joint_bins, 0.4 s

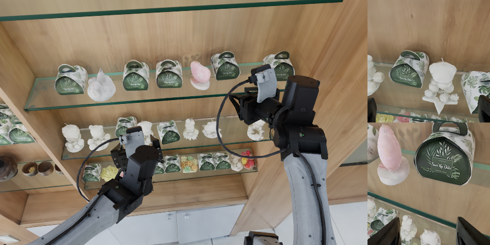R joints -12 64 77 -35 -34 -11, 339 -205 286, 87 39 -31, 40 -92 -2, 50. L joints -42 65 41 -1 -47 -21, 325 100 126, 95 12 -29, 14 -99 5, 92. Camera -118 1 761, 62 -7 -78, -11 -99 0

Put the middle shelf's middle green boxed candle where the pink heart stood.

137 149 169 108 120 123 128 109 165 122 181 106 133 236
